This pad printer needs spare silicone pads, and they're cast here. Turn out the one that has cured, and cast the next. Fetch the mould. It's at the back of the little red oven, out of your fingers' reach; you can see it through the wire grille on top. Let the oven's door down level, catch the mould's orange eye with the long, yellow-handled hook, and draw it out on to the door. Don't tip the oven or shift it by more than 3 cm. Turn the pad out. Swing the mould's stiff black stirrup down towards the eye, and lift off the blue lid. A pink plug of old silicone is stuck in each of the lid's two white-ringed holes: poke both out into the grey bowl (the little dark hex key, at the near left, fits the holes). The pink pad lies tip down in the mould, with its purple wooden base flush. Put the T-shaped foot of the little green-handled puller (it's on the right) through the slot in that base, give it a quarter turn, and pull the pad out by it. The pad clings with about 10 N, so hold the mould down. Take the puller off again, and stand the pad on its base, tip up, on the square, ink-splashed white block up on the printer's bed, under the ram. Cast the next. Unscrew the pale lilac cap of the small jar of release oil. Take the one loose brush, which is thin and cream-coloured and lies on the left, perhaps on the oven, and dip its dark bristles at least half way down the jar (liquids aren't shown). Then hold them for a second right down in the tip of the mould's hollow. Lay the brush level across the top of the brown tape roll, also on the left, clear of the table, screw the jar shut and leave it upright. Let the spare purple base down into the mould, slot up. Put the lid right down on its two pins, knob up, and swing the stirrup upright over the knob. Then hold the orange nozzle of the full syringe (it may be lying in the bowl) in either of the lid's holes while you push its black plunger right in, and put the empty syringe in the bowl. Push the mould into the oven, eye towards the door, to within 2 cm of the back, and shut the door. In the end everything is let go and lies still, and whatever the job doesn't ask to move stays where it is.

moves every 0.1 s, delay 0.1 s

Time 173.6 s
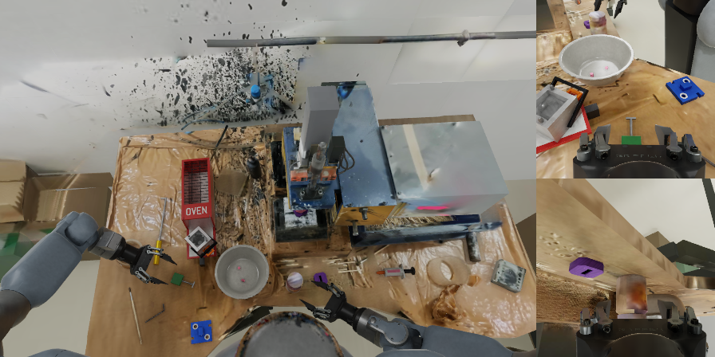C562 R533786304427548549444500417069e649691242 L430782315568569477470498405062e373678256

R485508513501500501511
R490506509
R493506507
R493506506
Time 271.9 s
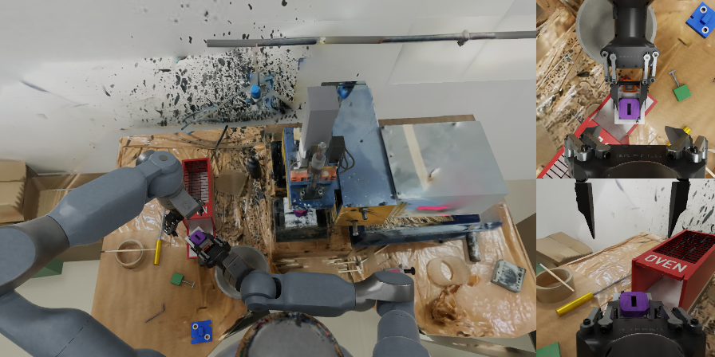C562 R450775343435542563570500572039e588747291 L444755346501600496432498427088e397638281

R500503499
R500505499
R500505499
R500506498e499498503
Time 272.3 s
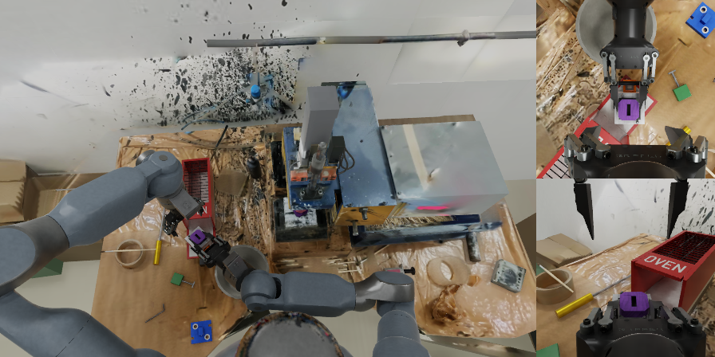C562 R450775343435541563570500572039e588746292 L444755346501600496432498427088e397638281

R501507498
R500500500500500500490
hold
hold
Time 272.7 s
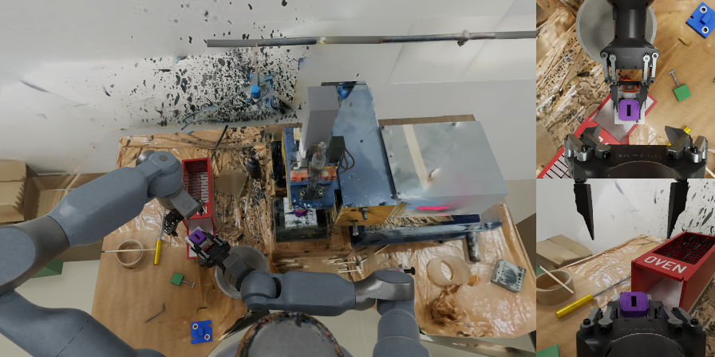C562 R449775343435541564570500572039e588746292 L444755346501600496432498427088e397638281

hold
R500500500
R500499500
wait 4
R500499499500500500516
R500499500500500500516
R499499500500500500513
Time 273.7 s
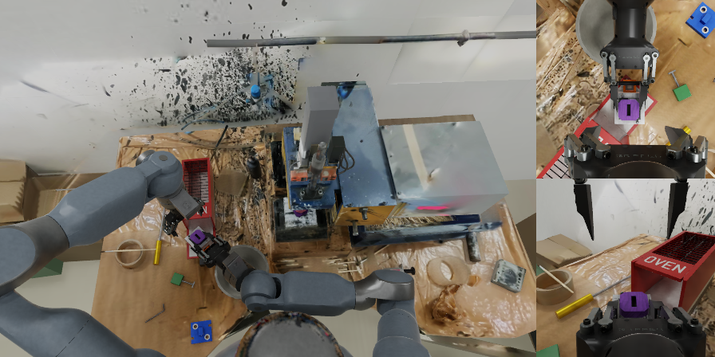C562 R450775343435541564570500572050e588746292 L444755346501600496432498427088e397638281

R500499500500500500505
R500480500
R499460500
R498466501
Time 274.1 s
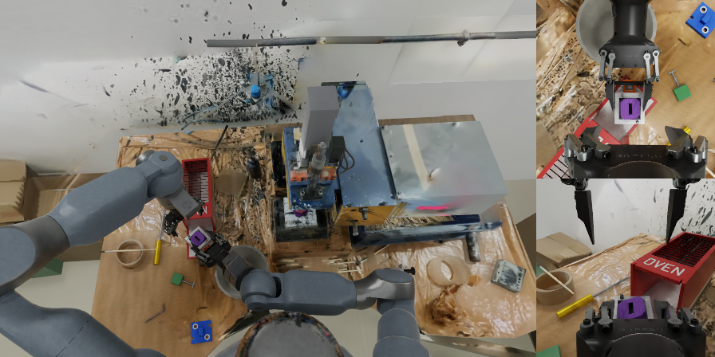C562 R450768344436542564570499571054e588745293 L444755346501600496432498427088e397638281

R497487498
R499501498
R499501498
R499501498
R499501498
R499501498
R499501498
R499501498
R499501498
hold
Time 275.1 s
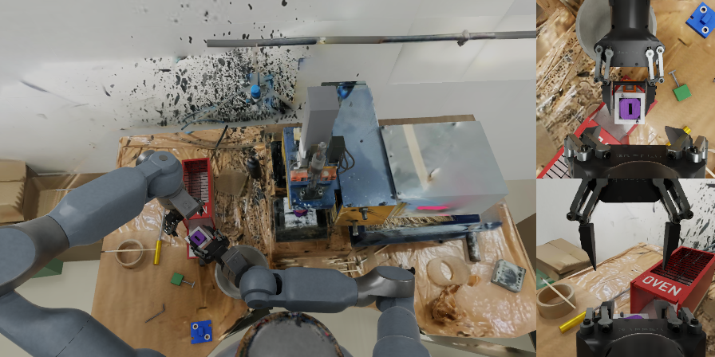C562 R450765343435541564570500572054e588744294 L444755346501600496432498427088e397638281

hold
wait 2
R500509500499500499500
R499516500498500497500
R500518501498500497500
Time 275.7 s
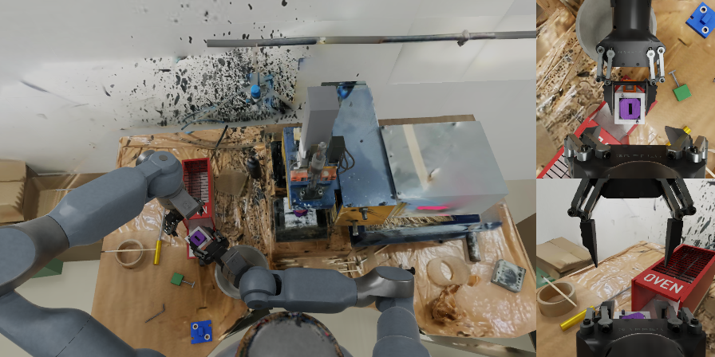C562 R449768343435543563570500572054e587745294 L444755346501600496432498427088e397638281

R500513501498500498500
R500512501e499494507
R499509500499500498500e499493509
R501507503
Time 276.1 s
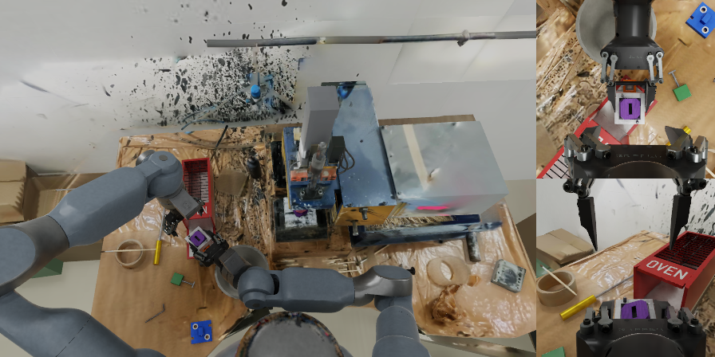C562 R449773342437546562570500572054e586744295 L444755346501600496432498427088e397638281

R500505502500500499500
R500506502499500499500
R500506501
R500505501e500494507
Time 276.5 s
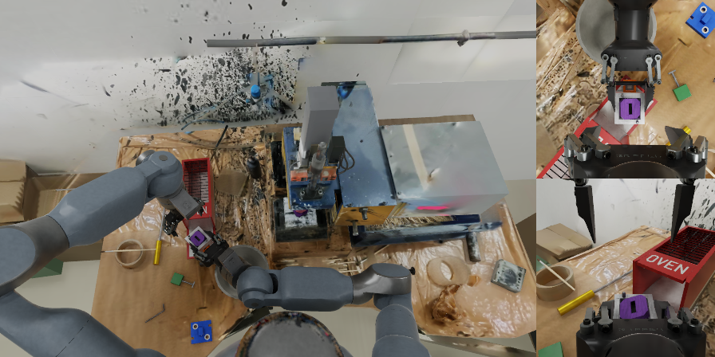C562 R449775343437548561570500572054e586743297 L444755346501600496432498427088e397638281

R500503501e500494507
R501500503
R501499503
R501500503
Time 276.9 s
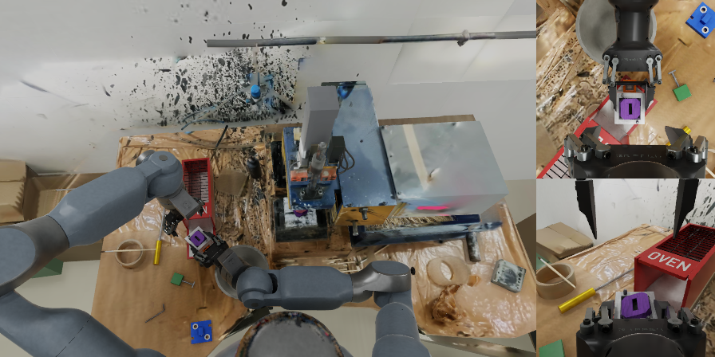C562 R449776342437548561569500572054e586742298 L444755346501600496432498427088e397638281

R501500502
R501500502
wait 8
R498500498
R496500495
R495500494
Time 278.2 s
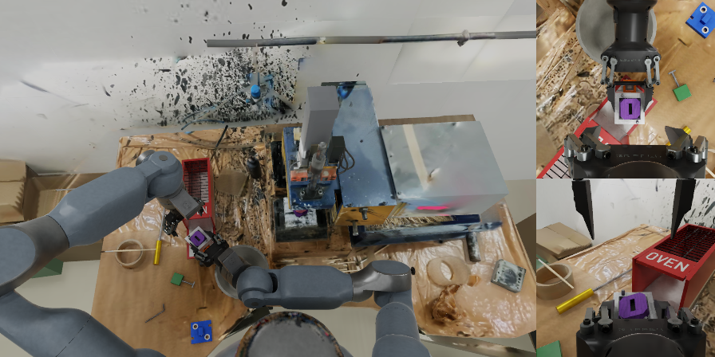C562 R449775343437548562570499572054e586742298 L444755346501600496432498427088e397638281

R495500494
R497500496e496496505
R497501496e497496506
R498499498
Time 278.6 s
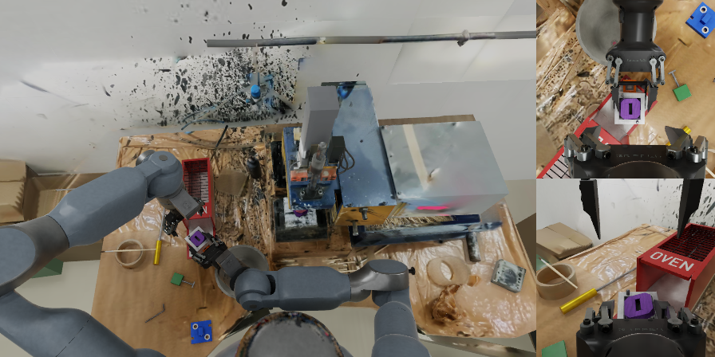C562 R448776342437548562570499572054e585742299 L444755346501600496432498427088e397638281

R498499498
R500498500
R502497502
R502489501
R501482501
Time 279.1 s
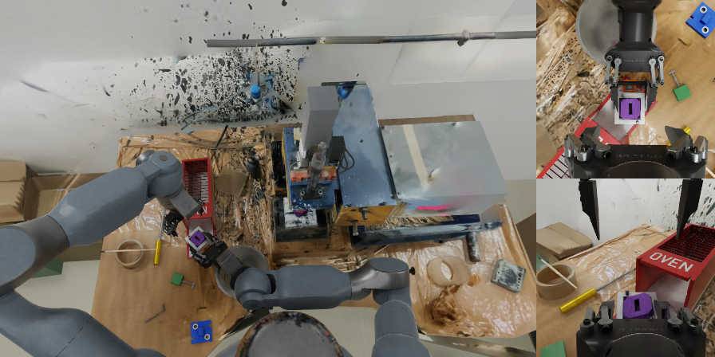C562 R448775342437548561570500572054e585741300 L444755346501600496432498427088e397638281

R499486500
R499495500e499496505
Re499496504
hold
